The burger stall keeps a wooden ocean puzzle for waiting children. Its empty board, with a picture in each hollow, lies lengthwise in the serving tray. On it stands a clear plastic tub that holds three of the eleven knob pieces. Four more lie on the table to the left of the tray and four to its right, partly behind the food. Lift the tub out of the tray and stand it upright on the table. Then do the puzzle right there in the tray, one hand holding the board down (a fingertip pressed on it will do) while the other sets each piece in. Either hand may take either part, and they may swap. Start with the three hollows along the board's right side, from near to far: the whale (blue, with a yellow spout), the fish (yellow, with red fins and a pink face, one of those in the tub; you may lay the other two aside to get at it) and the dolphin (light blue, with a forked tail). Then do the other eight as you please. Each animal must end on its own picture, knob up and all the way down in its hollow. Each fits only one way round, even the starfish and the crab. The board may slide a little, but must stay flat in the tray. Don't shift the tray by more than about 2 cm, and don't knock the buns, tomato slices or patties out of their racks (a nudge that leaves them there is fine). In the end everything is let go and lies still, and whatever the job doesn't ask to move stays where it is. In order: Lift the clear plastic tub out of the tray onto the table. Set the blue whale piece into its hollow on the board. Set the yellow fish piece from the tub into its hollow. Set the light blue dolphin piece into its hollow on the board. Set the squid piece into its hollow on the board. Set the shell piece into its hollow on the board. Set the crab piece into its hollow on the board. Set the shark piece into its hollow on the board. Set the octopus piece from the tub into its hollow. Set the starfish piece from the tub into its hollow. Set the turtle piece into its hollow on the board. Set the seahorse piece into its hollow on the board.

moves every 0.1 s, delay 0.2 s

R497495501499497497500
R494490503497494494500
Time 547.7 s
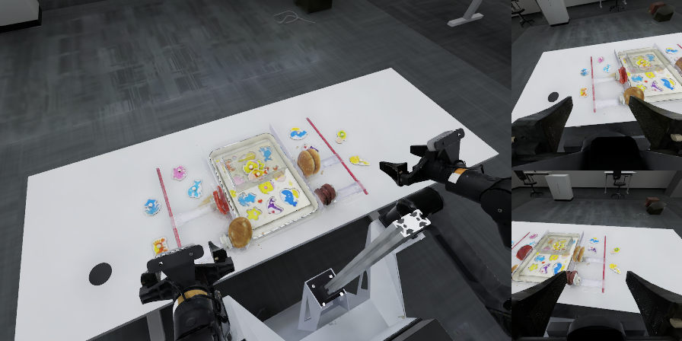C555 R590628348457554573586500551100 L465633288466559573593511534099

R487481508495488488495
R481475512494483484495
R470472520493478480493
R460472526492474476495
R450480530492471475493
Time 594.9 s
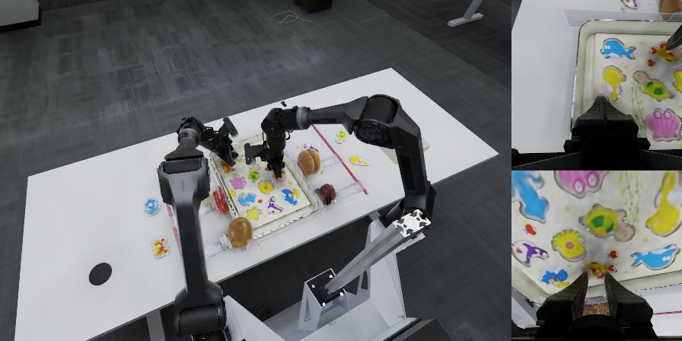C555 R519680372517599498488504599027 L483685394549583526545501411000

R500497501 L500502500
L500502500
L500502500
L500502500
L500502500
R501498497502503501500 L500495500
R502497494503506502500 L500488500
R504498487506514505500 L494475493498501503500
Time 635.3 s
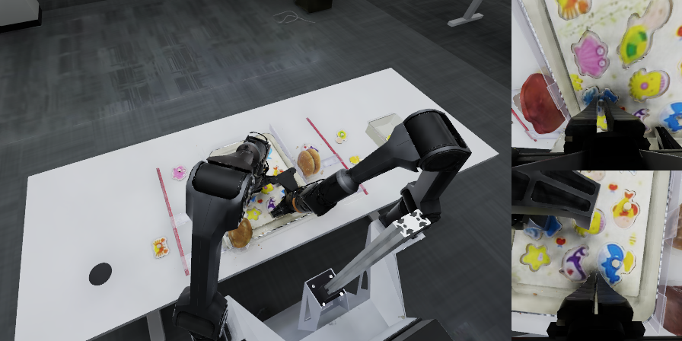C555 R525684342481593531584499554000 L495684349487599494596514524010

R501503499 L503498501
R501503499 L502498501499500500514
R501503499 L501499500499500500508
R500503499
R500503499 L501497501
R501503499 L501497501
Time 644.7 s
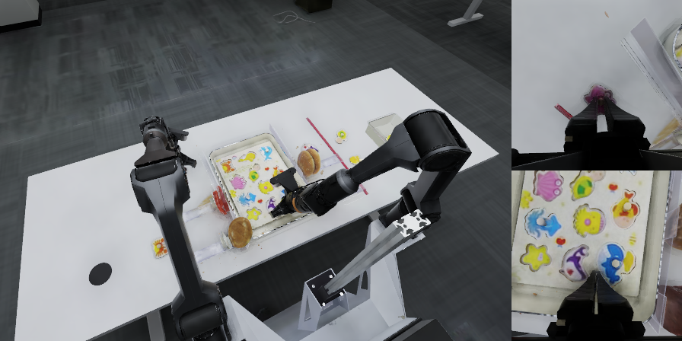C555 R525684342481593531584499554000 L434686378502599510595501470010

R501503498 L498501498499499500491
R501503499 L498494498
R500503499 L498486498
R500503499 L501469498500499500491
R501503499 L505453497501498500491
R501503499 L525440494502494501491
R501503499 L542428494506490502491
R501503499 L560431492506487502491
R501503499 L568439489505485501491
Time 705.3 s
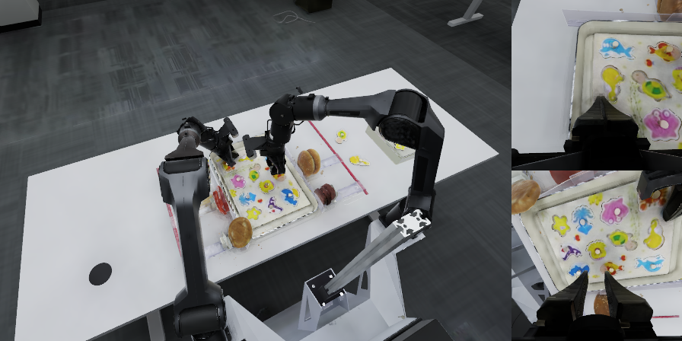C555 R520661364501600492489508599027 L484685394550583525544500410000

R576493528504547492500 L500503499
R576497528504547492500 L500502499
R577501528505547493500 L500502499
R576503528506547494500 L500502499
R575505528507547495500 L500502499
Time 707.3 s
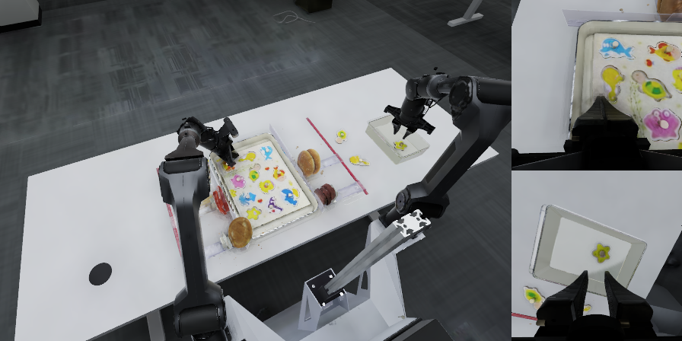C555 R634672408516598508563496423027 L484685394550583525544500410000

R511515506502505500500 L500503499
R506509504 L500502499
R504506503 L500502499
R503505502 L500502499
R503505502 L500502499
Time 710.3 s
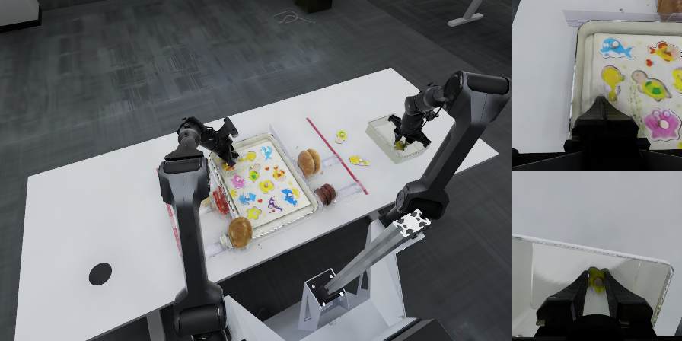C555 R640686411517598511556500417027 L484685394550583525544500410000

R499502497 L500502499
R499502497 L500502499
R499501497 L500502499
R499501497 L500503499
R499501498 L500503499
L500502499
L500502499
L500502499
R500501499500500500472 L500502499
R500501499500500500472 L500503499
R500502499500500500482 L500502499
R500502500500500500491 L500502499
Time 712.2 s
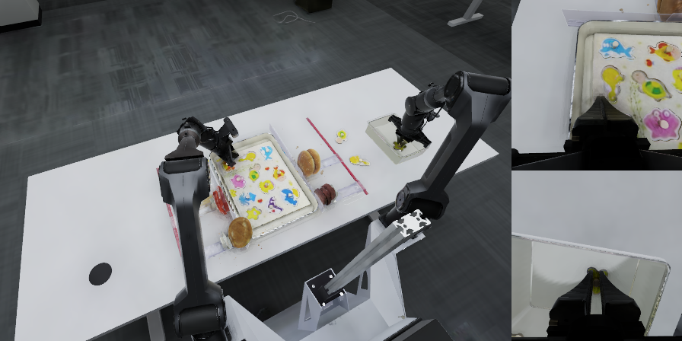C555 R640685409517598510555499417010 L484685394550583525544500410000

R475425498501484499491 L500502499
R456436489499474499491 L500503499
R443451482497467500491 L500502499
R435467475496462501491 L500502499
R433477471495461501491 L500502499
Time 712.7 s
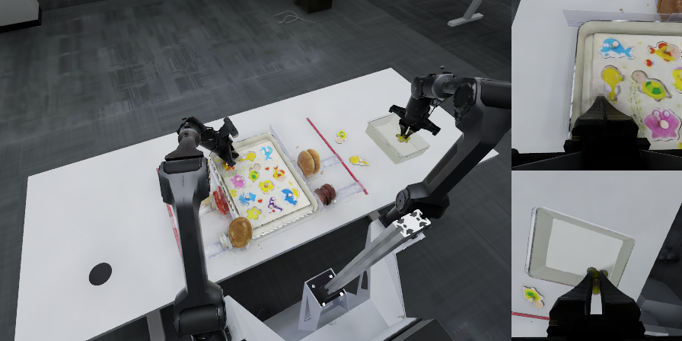C555 R627665402515599506572493431010 L484685394550583525544500410000

R431482470495460502491 L500502499
R431485471496460503491 L500502499
R430487471497460504491 L500502499
R430489471497460504491 L500502499
R429491470498460505491 L500503499
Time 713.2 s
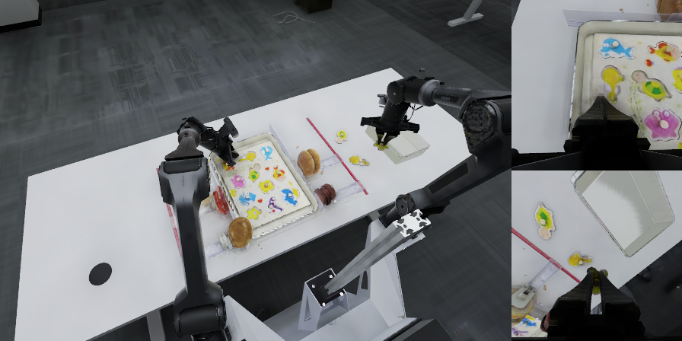C555 R602661388511599500596489476010 L484685394550583525544500410000

R428492470498460506491 L500502499
R428493469498460507491 L500502499
R427494469498460507491 L500502499
R426495469498461508491 L500502499
R425496470498461509491 L500502499
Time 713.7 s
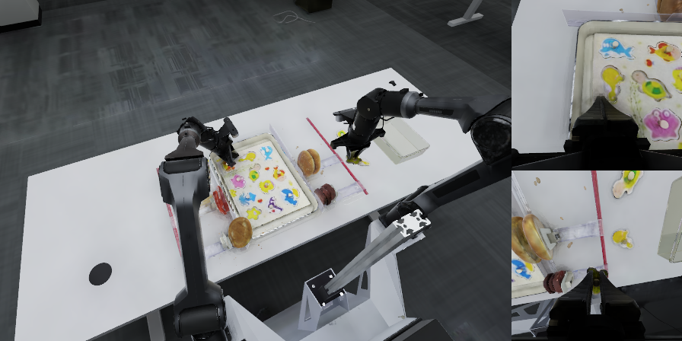C555 R575662373507600497595494532010 L484685394550583525544500410000

R423496470498460510491 L500502499
R421496470499460511491 L500502499
R419497471500460512491 L500503499
R418497471500460513491 L500502499
R417498470500460514491 L500502499
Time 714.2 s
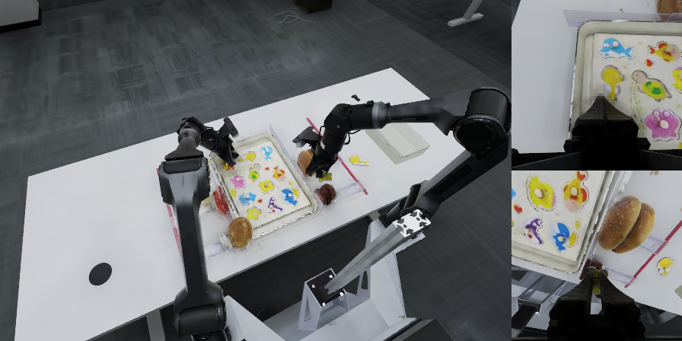C555 R549665357505599491564503577010 L484685394550583525544500410000

R417498469499460514491 L500502499
R418500468500461515491 L500502499
R419500468500461515491 L500503499
R427503471500465515491 L500503499
R433505474500469514491 L500502499
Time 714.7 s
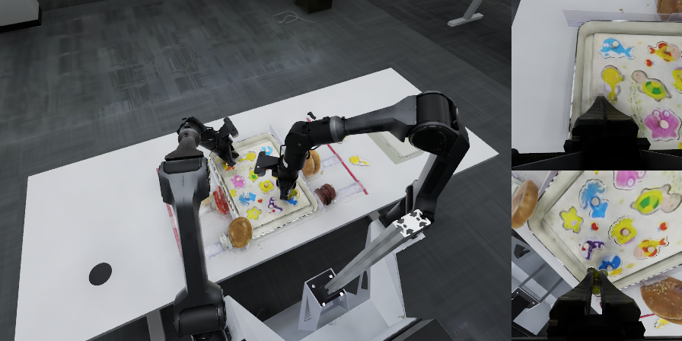C555 R521670344501599488513512598010 L484685394550583525544500410000

R449510481501478512491 L500502499
R461514488501485511491 L500502499
R473511495501492509491 L500502499
R478505499501496508491 L500502499
R481496500501498508491 L500502499
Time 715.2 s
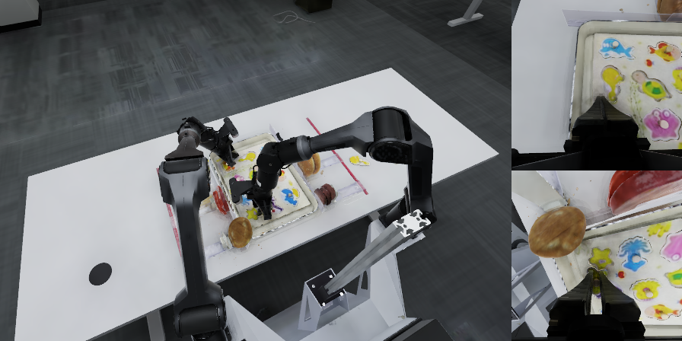C555 R505681334498599485479514597010 L484685394550583525544500410000

R482489500501499508491 L500502499
R484489500501499507491 L500502499
R484489500501499507491 L500502499
R485489500501499507491 L500502499
R485489500501499507491 L500502499
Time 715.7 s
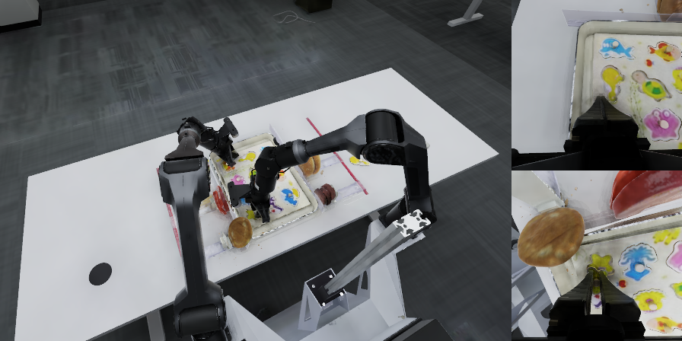C555 R504683334497599485477514596010 L484685394550583525544500410000

R487490501501499506491 L500502499
R490491500501499504491 L500503499
R494493500 L500503499
R497495500 L500502499
R499497500 L500502499
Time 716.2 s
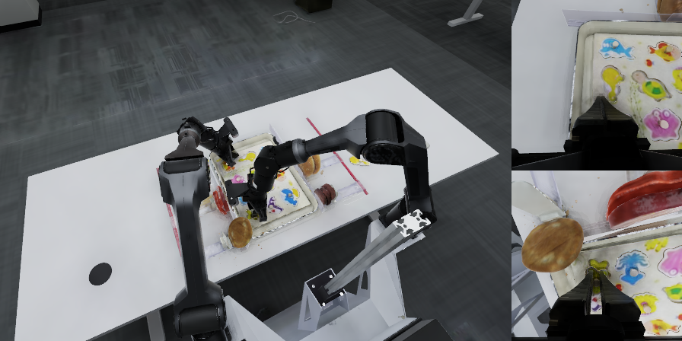C555 R500682334492599486476512596010 L484685394550583525544500410000

R500497500 L500503499
R500497501 L500502499
R500498501 L500502499
L500502499
L500502499
L500503499
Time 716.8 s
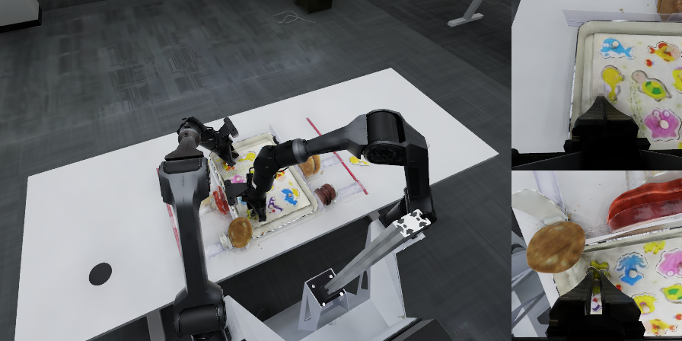C555 R500681334492599486475512596010 L484685394550583525544500410000

R496501500499499501491 L500502499
R492502499499497503491 L500502499
R494505499499498503491 L500503499
R497509500 L500502499
R499511500 L500502499
R501513500 L500502499
R503513500 L500502499
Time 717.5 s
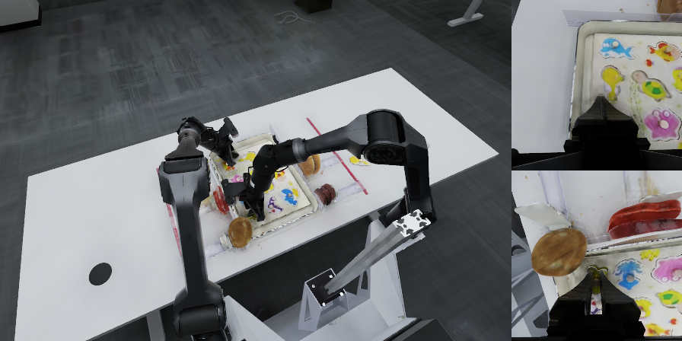C555 R497680334487598486472510595010 L484685394550583525544500410000

R504512500 L500502499
R504510500 L500502499
R504510500 L500502499
R504510500 L500503499
R504510500 L500502499
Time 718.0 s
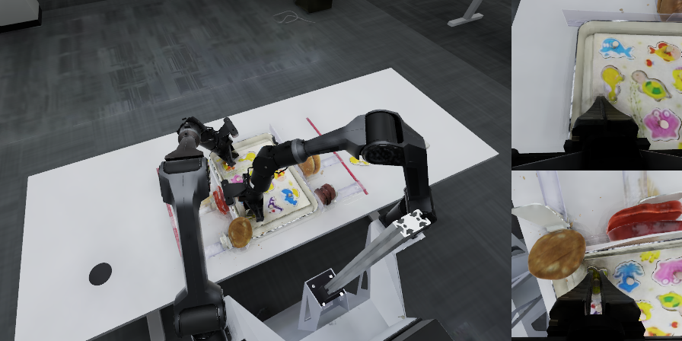C555 R497681334487598486472510595010 L484685394550583525544500410000

R504508500 L500502499
R503505501 L500502499
R501502501 L500502499
L500502499
L500502499
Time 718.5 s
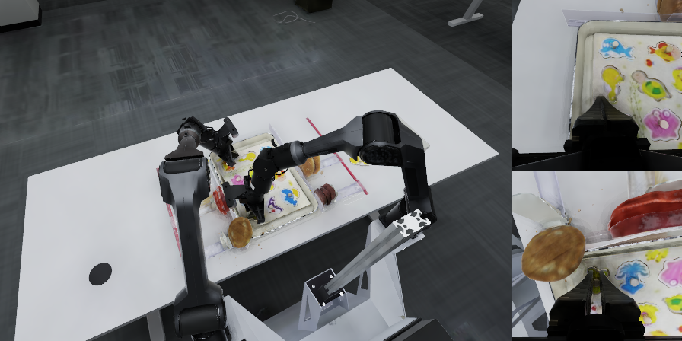C555 R498683333489598485472512595010 L484685394550583525544500410000

L500502499
L500502499
L500503499
L500502499
L500502499
R499500501 L500502499
R499500502 L500502499
R498499502 L500502499
R497499502 L500502499
R496499502 L500503499
R496498502 L500502499
R497498501 L500502499
R496498501 L500502499
R496498501 L500502499
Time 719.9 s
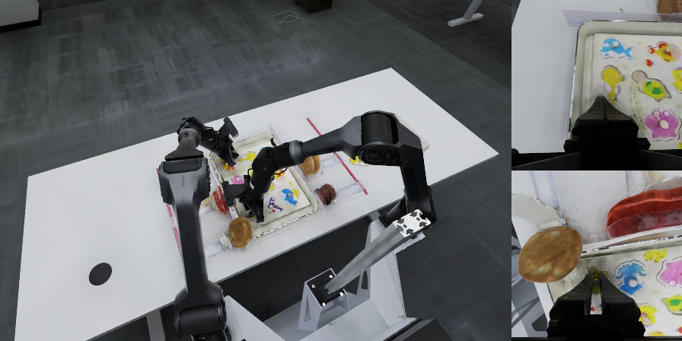C555 R497684334489598485473512596010 L484685394550583525544501410000

R497499501 L500503499
R497499501 L500503499
R497498501 L500502498
R497498501501499500514 L500502498
R498499501501500500508 L500502498
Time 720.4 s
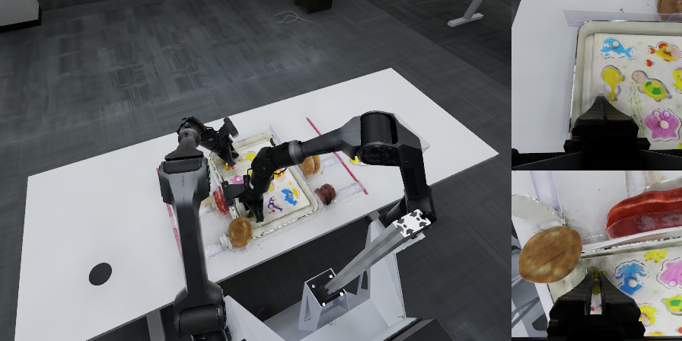C555 R497684334489598484473512596010 L484685394550583525544501410000

R499499501500500500505 L500503498
L500502498
L500502498
L500502499
L500502499
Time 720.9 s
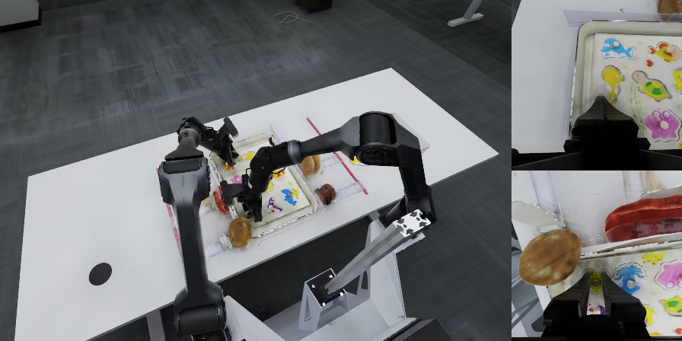C555 R496683334489598485473512595018 L484685394550583525544501410000

R501499500 L500502499
R501498500 L500502499
R501495500 L500502499
R500491500 L500502499
R500485500500500500510 L500502499
R500480500501500500510 L500502499
R500478500501500501506 L500502499
R500479500 L500502499
R500485499 L500502499
R499490499 L500502499
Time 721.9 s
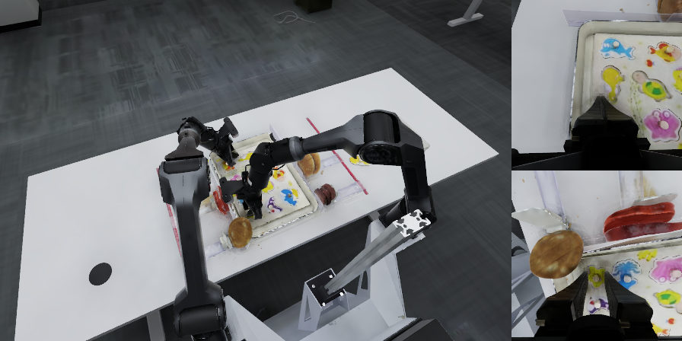C555 R496679335489598485473512596027 L484685394550583525544501410000

R499493499 L500502499
R499494499 L500502499
R499494499 L500502499
R499494499 L500502499
R499495499 L500502499
R500497499 L500502499
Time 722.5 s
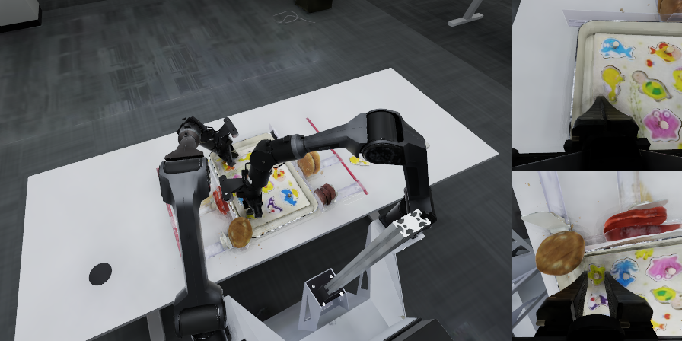C555 R496677335489598485473512596027 L484685394550583525544501410000

L500502499
L500502499
L500502499
L500502498
L500502499
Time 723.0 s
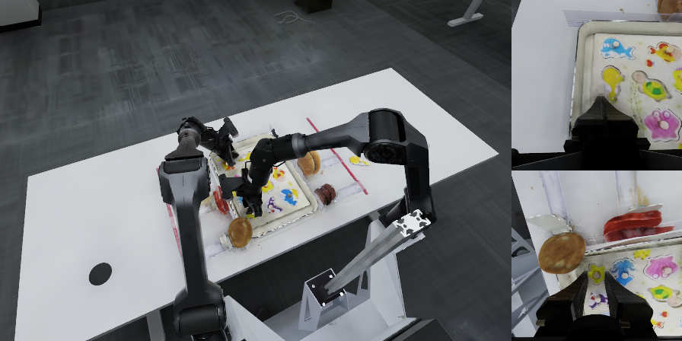C555 R496676335488598485473511596027 L484685394550583525544501410000

R502493501 L500502499
R504486503500502499500 L500502499
R513477512499509498500 L500502499
R520471521499517497500 L500502499
R534471536498528495500 L500495499
R546475545497536493500 L500488499
R554483551497541491500 L504477489499499501500
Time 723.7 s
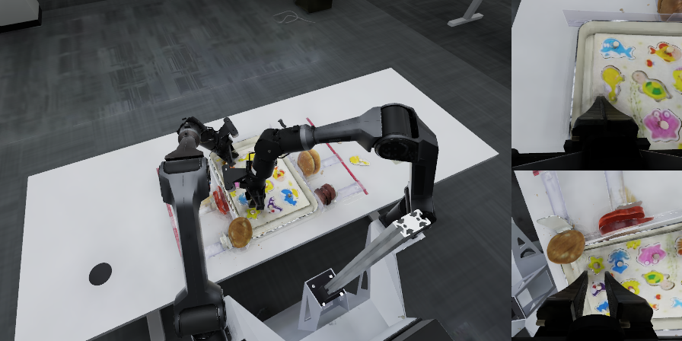C555 R499667338488598486483512598027 L484685394550583525544501410000

R556487553497543491500 L509467480498499503500
R557492554498544492500 L519466459497498506500
R558494554498545492500 L527464448498497507500
R558497554498545493500 L532467441500495509500
R559499553498545493500 L533471441501494509500
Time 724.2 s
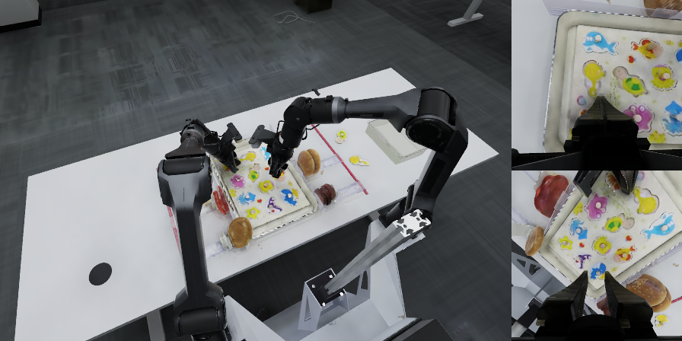C555 R519659359491599489540514591027 L487684382546587517545494411000

R559502553498545493500 L533477440501494510500
R559503552498545493500 L533482440501494510500
R558506552499545494500 L531485444502494509500
R559507552499545494500 L529488449503493508500
R559511551499545494500 L524489462504493506500
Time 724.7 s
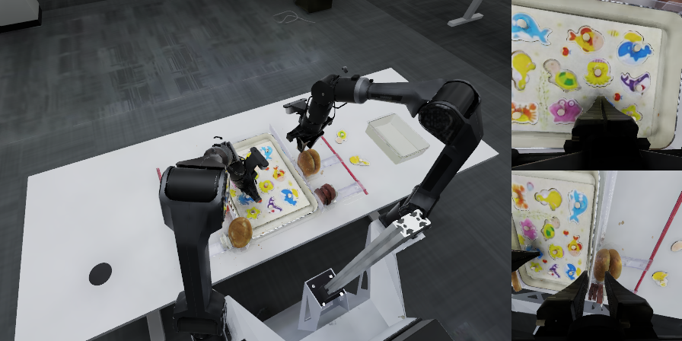C555 R542658382493600493587509549027 L501682352530595511549494413000

R558514552499545495500 L521489471504494504500
R557518552500545495500 L516488485505495501500
R556520553500544496500 L512488494505496500500
R552525550501541496500 L508486503506497498500
R549528548501539497500 L506486506505498498500
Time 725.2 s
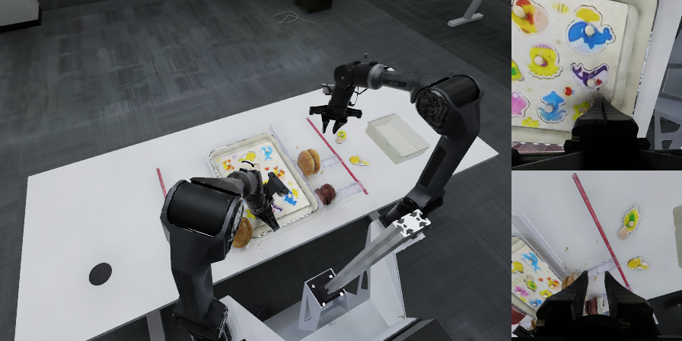C555 R565662404497600496599502488027 L509684333519598509553497416000

R539532539501532498500 L505486507504498497500
R531534533502525498500 L505485507504498497500
R519531521502515499500 L505485507504498497500
R511528514501509499500 L505485507504498497500
R506518508501504500500 L504487506503498498500
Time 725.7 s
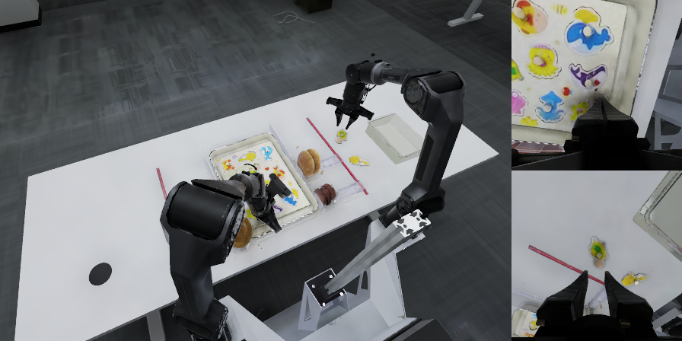C555 R582672419500600497583498444027 L509684333519598511554499416000

R504512505 L504490505502499498500
R503508503 L503494504
R503507502 L502496504
R503507501 L501498502
R503507501
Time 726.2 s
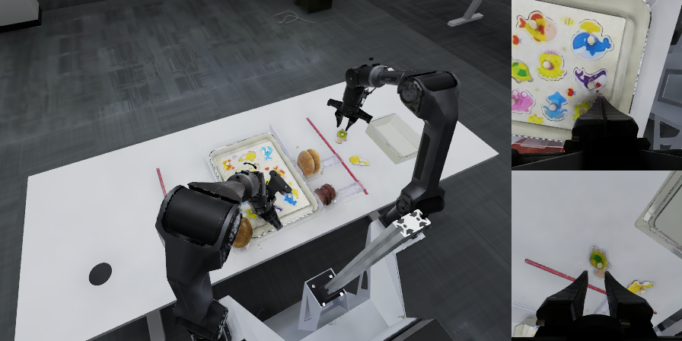C555 R583676422500600498580499441027 L510681334520597514556500417000

R503506501
R502504500
R502502499
R501501499
hold
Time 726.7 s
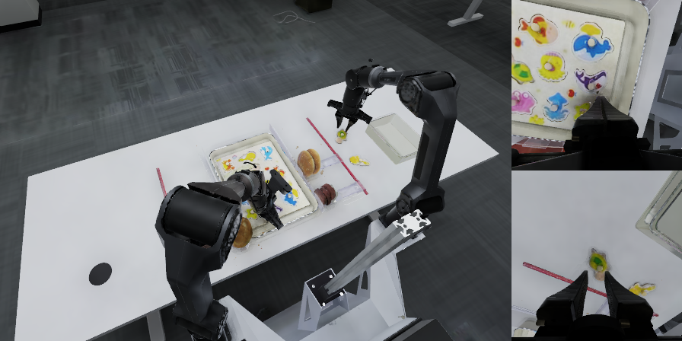C555 R584678422500600498580499440027 L510681334521597514556500417000

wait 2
R501507498500507500500 L499504500
R503513497500513500500 L498508500
R503520497500513500500 L498512499
R502524497500510500500 L497517497
R501520499501505500500 L496517497
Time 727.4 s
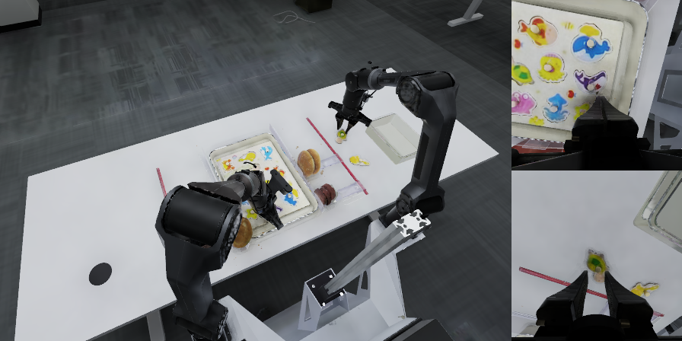C555 R585680421500600498575499434027 L511681334521597514555500416000

R500515500 L496515497
R500508501 L496511497
R499503501 L497509497
R500503499 L497507497
R500503499 L496507497
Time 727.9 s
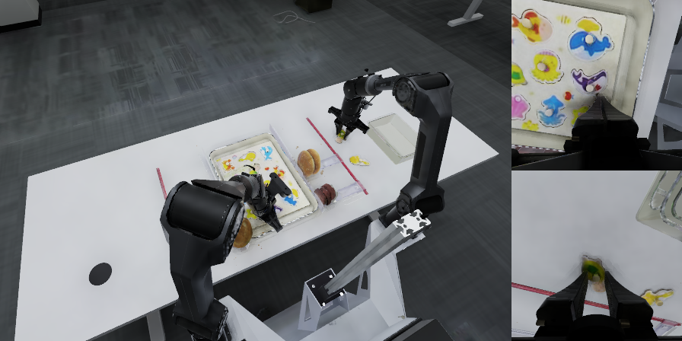C555 R585686421500600499571499429027 L511684334522597514554500416000

R500503498 L496507497
R500503498 L496507497
R500503498 L497507497
R500503498 L497507497
R500503499 L497506497
R500502499 L497506497
R500502499 L497507497
R500502499 L497506496
R500502499 L497506496
R500502499 L497506496
R500502499 L497506496
L497506496
L497506496
L497506496
L497506496
R500501499499500500472 L497506496
R500501499499500500472 L497506496
R501502497498500499486 L497506496
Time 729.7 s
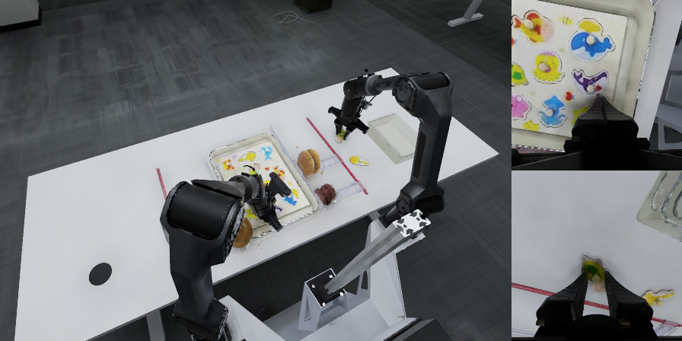C555 R585686422500600500571500429021 L511684335522596515555501416000

R501501497498500499491 L497506496
R501501497498500500491 L497506496
R501501497498500500491 L497506496
R501493497 L497506496
R501485497 L497506496
R496469495498495500491 L497506496
R491452493499490500491 L497506496
R474440489501473502491 L497506496
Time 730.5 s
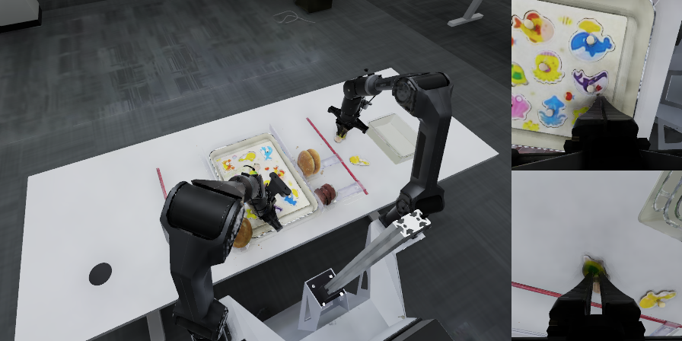C555 R585686421500600499571499429010 L511684335522596515555501416000

R457433487504459504491 L497506496
R446440482504447505491 L497506496
R442448479504443506491 L497506496
R442456478504441506491 L497506496
R442461477505441507491 L497506496
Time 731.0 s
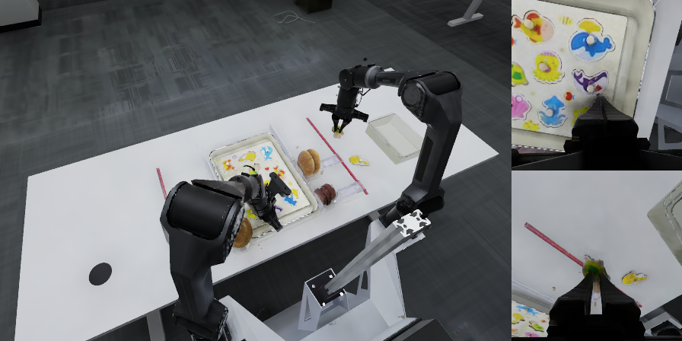C555 R574671413501600495595497468010 L511684335522596515555501416000

R442465477505441507491 L497506496
R442467476506441508491 L497506496
R441471476506441508491 L497506496
R441472476506441508491 L497506496
R441475475506441508491 L497506496
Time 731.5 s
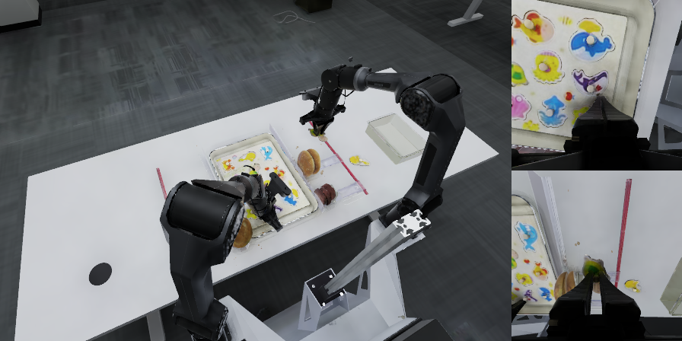C555 R553665402499600495588503548010 L511684335522596515555501416000

R442479474506441508491 L497506496
R441485473506441507491 L497506496
R441487473506440507491 L497506496
R441490473506440507491 L497506496
R441493473506440508491 L497506496
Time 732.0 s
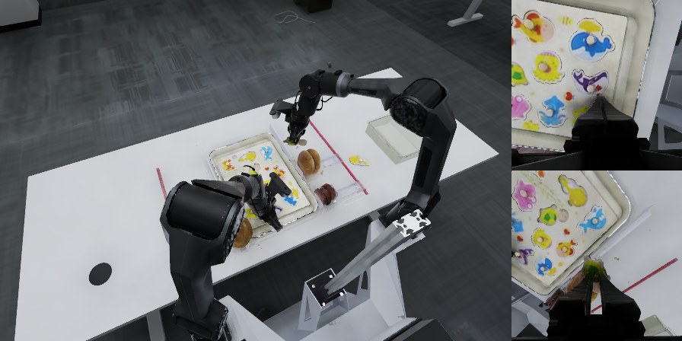C555 R532663391496600496524504597010 L511684335522596515555501416000

R442499472506441508491 L497506496
R442503472506442508491 L497506496
R447510474505448508491 L497506496
R452514477505453507491 L497506496
R463517483504466507491 L497506496
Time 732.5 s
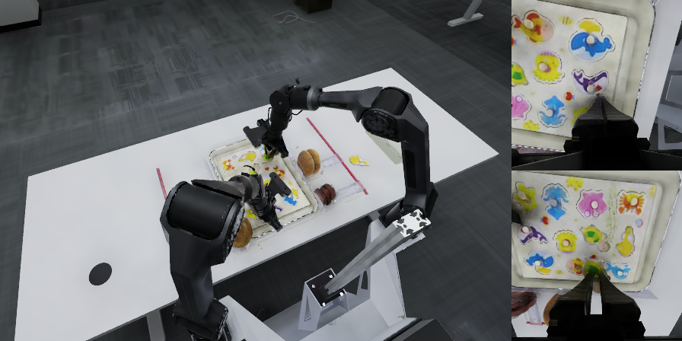C555 R511671380494600496446500584010 L511684335522596515555501416000

R472517490504477507491 L497506496
R479510497503488507491 L497506496
R483503500503494507491 L497506496
R486493501502497507491 L497506496
R488492500501498506491 L497506496
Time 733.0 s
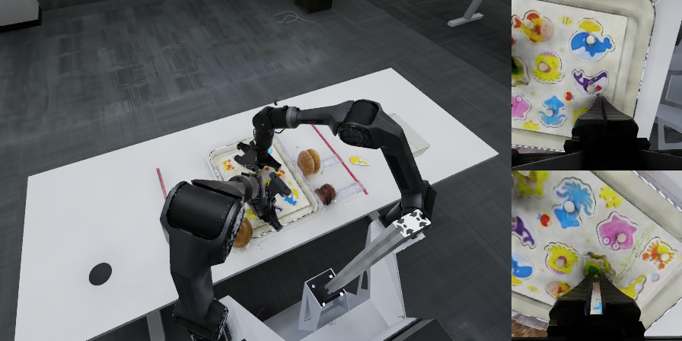C555 R503684374495600495418498557010 L511684335522596515555501416000

R490492499501499505491 L497506496
R490492499501499505491 L497506496
R491492499500499505491 L497506496
R491492499500499504491 L497506496
R493493498500500503491 L497506496
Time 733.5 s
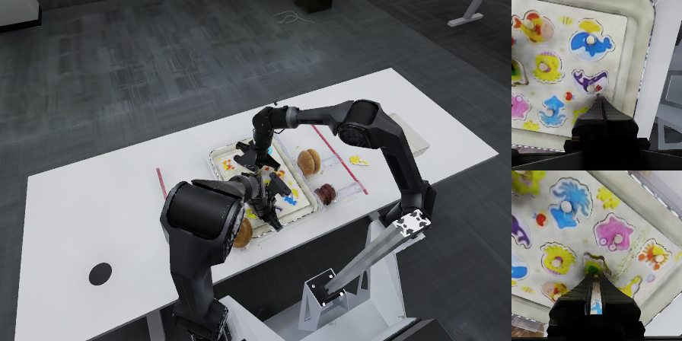C555 R502684374492600496417496555010 L511684335522596515555501416000

R495493499 L497506496
R496494500 L497506496
R497494501 L497506496
R498494501 L497506496
R498495501 L497506496
